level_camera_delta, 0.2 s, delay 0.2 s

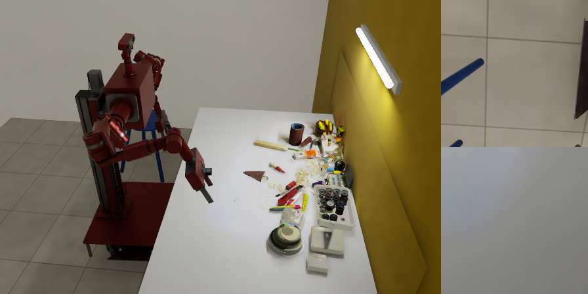R -43 1026 1183, 41 91 2, 4 0 -100, 94. L -383 1476 2286, 18 98 -1, -4 0 -100, 94. Base. Head 0 8. Camera 1259, 0 56 83, 100 0 0

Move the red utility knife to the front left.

R500500500500500500499 L500500500 B519504513
